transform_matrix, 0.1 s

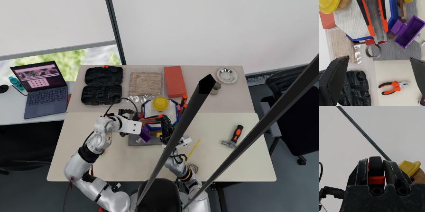R 312 -27 322, 85 17 49, 49 -59 -64, 19. L 316 110 287, 45 -40 -80, -83 15 -54, 68. Camera -2 0 981, 49 -1 -87, -1 -100 0
right matrix: -0.183 0.488 0.853 0.312 -0.787 -0.593 0.170 -0.027 0.589 -0.641 0.493 0.322; gripper: 0.019
left matrix: -0.341 -0.827 0.448 0.316 -0.902 0.153 -0.404 0.110 0.266 -0.542 -0.797 0.287; gripper: 0.068

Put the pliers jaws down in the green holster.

right matrix: -0.157 0.447 0.881 0.310 -0.726 -0.657 0.204 -0.045 0.670 -0.607 0.427 0.331; gripper: 0.000
left matrix: -0.405 -0.807 0.430 0.323 -0.901 0.270 -0.340 0.129 0.159 -0.525 -0.836 0.273; gripper: 0.069
